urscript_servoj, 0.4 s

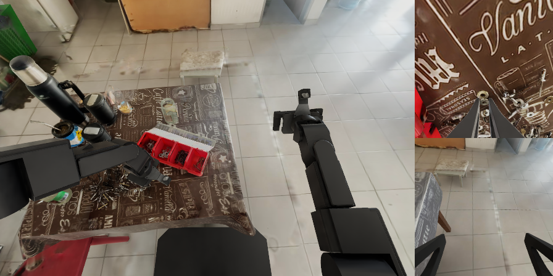R joints -7 8 1 -85 -1 -1 35, 612 -267 188, 83 -8 -55, -2 -99 13, 99. L joints 38 -34 -84 67 -7 -50 -23, 441 245 15, 0 1 -100, -90 43 1, 11. Torso joints 0. Base. Camera 219 25 704, 50 0 -87, 0 -100 0
servoj([-0.1152, 0.1474, 0.0176, -1.4818, -0.0191, -0.0170, 0.6150]) # right
rq_move(3) # right
servoj([0.6606, -0.5951, -1.4622, 1.1742, -0.1226, -0.8771, -0.3971]) # left
rq_move(226) # left
set_torso([0.000])
set_base([0.000, 0.000, 0.0000])

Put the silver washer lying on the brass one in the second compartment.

servoj([0.6731, -0.6646, -1.4146, 1.3121, 0.0259, -0.9747, -0.5468]) # left
rq_move(235) # left
